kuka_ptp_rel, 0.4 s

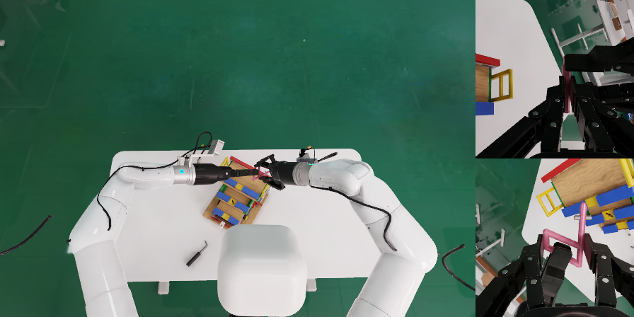R joints -52 57 100 69 -80 -68 -176, 580 -64 366, 40 47 -79, -71 -38 -59, 44. L joints 66 -61 -81 -39 18 60 -61, 576 -46 365, 27 -87 -42, -38 -50 78, 7. Camera 75 8 1393, 47 1 -88, 4 -100 1

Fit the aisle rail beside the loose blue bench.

R: GRIP(59.2)
L: PTP_REL {A1 0.06, A2 -0.06, A3 0.00, A4 0.11, A5 -0.06, A6 0.06, A7 0.02}
L: GRIP(0.0)
